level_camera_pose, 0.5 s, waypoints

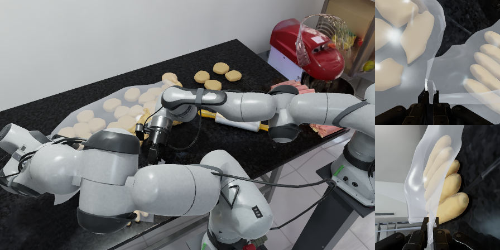R -147 998 719, -21 38 -90, -5 92 40, 10. L -395 992 684, 44 89 15, 80 -31 -51, 9. Camera 1057, 0 72 70, 100 0 0
R463749430479538410495592540010 L401748421544589515580469449009

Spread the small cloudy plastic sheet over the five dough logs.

R463750430479538410495592540000 L401748421544589514580469449000
